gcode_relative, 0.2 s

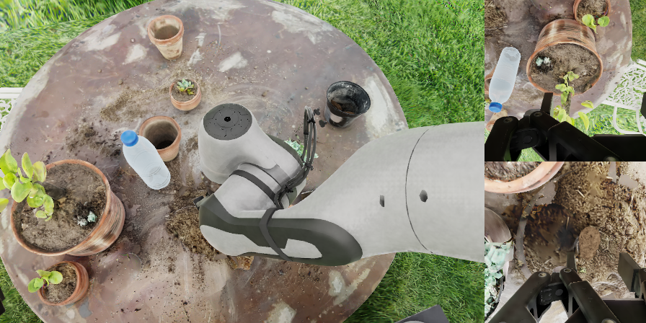R 448 -2 108, -2 8 -100, -25 96 8, 50. L 344 366 389, 48 -1 -88, -2 100 -2, 89. Camera 220 34 841, 39 -14 -91, -34 -94 0

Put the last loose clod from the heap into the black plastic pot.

T1 G91 G1 X0.1 Y0.0 Z-2.9 A0.0 B0.0 C-0.3 S49.2
